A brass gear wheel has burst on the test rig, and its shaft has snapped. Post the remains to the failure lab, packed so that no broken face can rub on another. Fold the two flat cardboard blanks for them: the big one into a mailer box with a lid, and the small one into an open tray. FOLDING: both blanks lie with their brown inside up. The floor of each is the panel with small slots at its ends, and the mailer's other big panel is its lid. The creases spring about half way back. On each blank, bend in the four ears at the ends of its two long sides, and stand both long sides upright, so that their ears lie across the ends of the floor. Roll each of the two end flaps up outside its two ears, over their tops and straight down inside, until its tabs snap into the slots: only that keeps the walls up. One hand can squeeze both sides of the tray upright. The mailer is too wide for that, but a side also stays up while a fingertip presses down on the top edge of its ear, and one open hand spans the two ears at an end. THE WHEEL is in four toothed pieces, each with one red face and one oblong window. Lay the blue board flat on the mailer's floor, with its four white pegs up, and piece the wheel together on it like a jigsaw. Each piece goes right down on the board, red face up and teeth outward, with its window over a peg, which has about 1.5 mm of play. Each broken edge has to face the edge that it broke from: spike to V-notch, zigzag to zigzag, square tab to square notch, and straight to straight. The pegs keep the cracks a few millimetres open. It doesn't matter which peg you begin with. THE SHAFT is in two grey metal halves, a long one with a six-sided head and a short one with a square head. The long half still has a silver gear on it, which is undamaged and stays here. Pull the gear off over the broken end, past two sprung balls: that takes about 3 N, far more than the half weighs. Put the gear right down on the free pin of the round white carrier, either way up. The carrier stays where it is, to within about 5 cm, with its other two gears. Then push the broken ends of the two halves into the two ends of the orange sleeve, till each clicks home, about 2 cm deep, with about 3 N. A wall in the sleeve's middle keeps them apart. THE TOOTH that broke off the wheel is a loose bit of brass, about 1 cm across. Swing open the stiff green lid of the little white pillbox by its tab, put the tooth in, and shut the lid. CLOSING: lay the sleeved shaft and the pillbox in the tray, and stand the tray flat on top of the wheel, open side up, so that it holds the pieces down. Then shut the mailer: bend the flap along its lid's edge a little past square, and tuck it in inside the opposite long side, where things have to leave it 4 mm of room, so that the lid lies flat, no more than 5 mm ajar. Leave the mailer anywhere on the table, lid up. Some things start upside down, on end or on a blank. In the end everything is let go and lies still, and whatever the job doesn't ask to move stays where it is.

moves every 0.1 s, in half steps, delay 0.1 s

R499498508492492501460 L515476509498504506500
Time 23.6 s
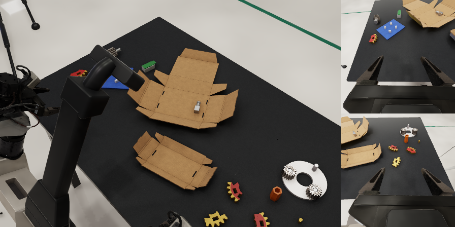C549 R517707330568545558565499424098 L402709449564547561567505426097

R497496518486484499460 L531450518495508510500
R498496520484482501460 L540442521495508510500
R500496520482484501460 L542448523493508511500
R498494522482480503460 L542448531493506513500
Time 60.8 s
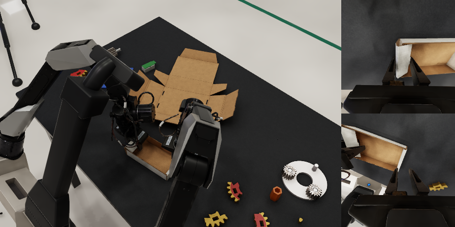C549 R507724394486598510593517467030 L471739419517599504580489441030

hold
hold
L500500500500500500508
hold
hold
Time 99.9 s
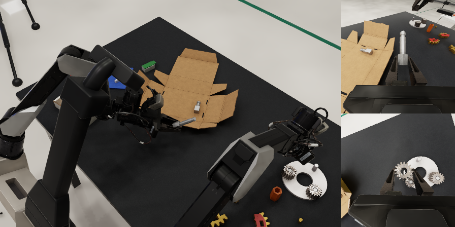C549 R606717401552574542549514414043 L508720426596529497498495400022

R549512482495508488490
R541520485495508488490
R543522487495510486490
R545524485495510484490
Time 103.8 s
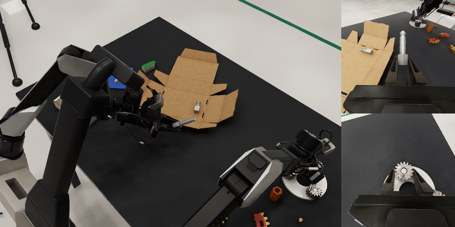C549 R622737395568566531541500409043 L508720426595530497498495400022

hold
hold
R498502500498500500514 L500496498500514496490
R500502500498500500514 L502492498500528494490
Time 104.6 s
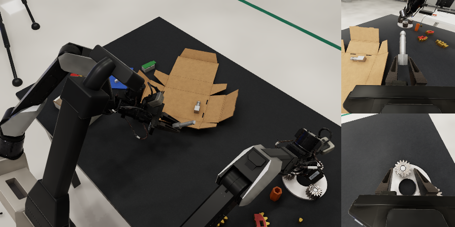C549 R619733394568567530540499409055 L508719425593524473473495404022

R484432495 L504488506501520492490
R473464486 L504492504501524492490
R460494475 L504490502501530490490
R449510466493500515500 L506490506501530488490
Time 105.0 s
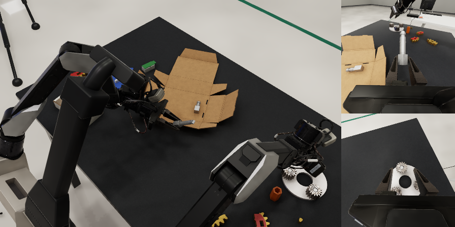C549 R616721393570564531541500409055 L509717424589519458458497409022

R449506466488500527500 L506490506501530488490
R454494471486498529500 L504492504501530488490
R458492471486498529500 L504492504499530488490
R456500471486498529500 L506492504499530486490
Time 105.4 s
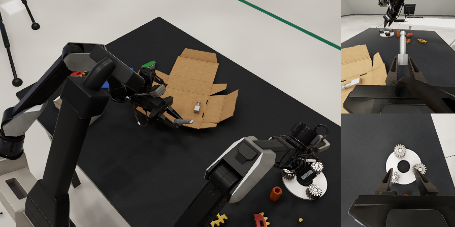C549 R606724386559577526541499409055 L509715424578512438438501422022

R456504469484498529500 L506494504499530486490
R456504469484498531500 L506496502497530486490
R458504471484498531500 L506494502497530486490
R458510469484498531500 L506500502499518492490
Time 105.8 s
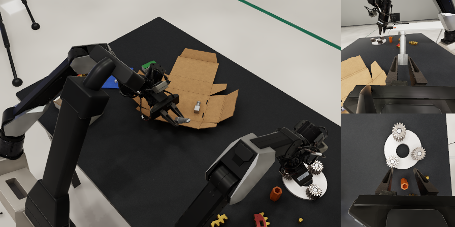C549 R596722380539590518542499409055 L509712424561502420421508440022

R456514469484498533500 L506502504
R474514480490500521500
R479516484491498517500
R473516482492498521500
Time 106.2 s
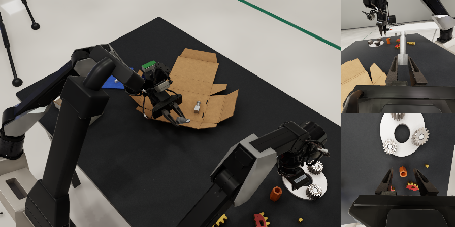C549 R588722375523597510543499410055 L510713424557501418418509444022

R472514480492500521500
R485514487493500513500
R491522493496498506500
R492526495
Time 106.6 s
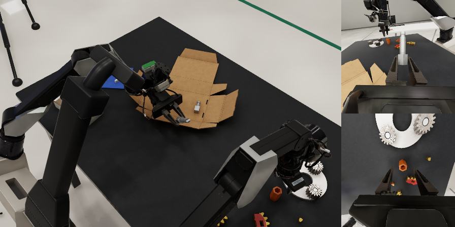C549 R584723373514599507543500410055 L510712424556501417418510444022

R487522493
R488514495
R492512497
R490516495
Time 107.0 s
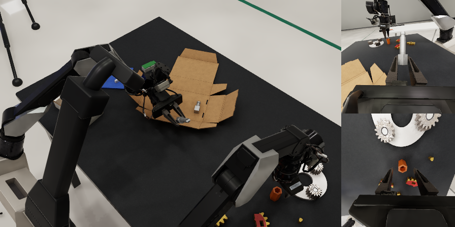C549 R583727371513599506544500410055 L510712424556501417418510444022

R490514497
R492508499
R496502500
hold
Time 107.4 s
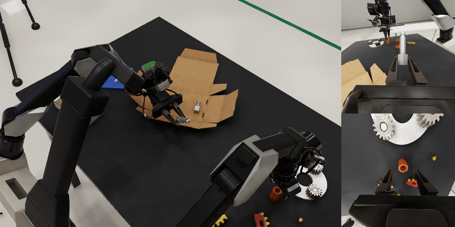C549 R582729371513599506544500410055 L510712424556501417418510444022

R498504498
R498504498
R498504498
R498504498
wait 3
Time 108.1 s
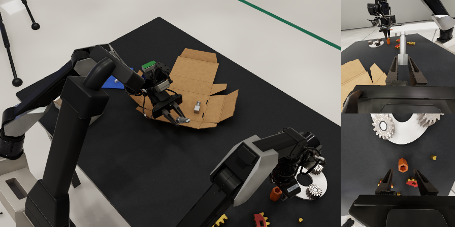C549 R582729371513599506544500410055 L510712424556501417418510444022

hold
R502514502500502502490
R504526502500502502490
R504530502500502500494
R500522500
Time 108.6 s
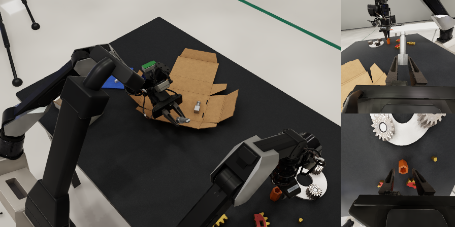C549 R583731371513599506544500410046 L510712424556501417418510444022

R498518500
R500516502
R500518500
R502518500
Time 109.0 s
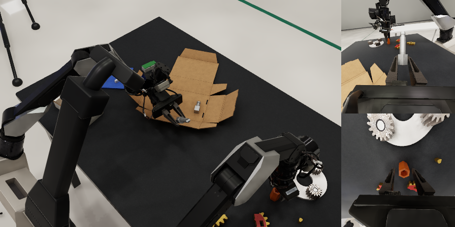C549 R583734371513599506543500410046 L510712424556501417418510444022

R502518500
R502516500
R500512500
R500506500
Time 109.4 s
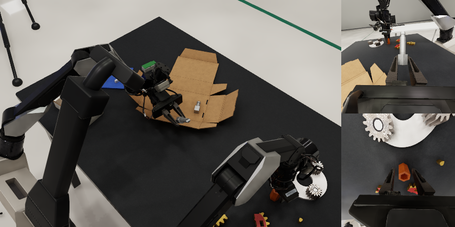C549 R583737371513599506543500410046 L510712424556501417418510444022

hold
hold
hold
R500502500500500500460
R500502500498500500460
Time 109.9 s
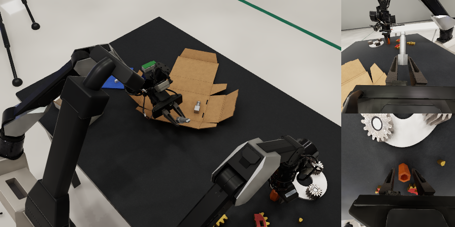C549 R583737371512599506543500410039 L510712424556501417418510444022

R500502500500500500470
R500502500500500500476
R498500500500500500476
R500500500500500500476
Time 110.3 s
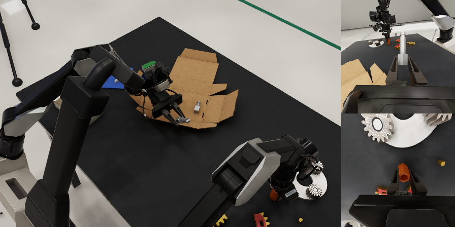C549 R583737372513599506543500410025 L510712424556501417418510444022

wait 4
R475470514510490505490
R450438530521478510490
R439430537523478508490
R445434536520482502490
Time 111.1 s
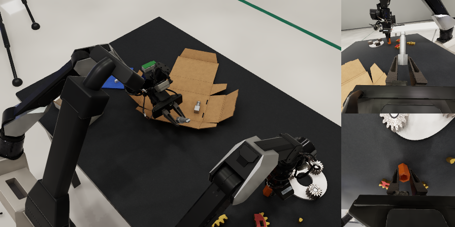C549 R578735374506599512549508413025 L510712424556501417418510444022

R442446534518482503490
R465464521512490501490
R466464523514490501490
R456462527516486503490
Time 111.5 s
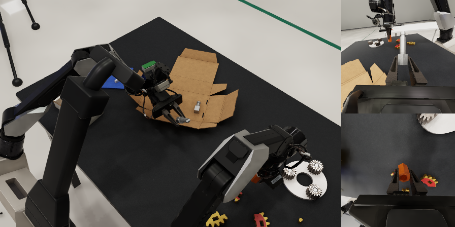C549 R567725381501597525558520421025 L510712424556501417418510444022

R442454534520482502490
R466464523514488501490
R465464521514490501490
R456460527518488501490
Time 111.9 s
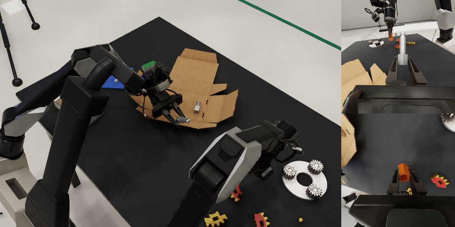C549 R558720386495594534564529429025 L510712424556501417418510444022

R442454534520484500490
R463464521514488499490
R463464521514490499490
R454460526518488501490
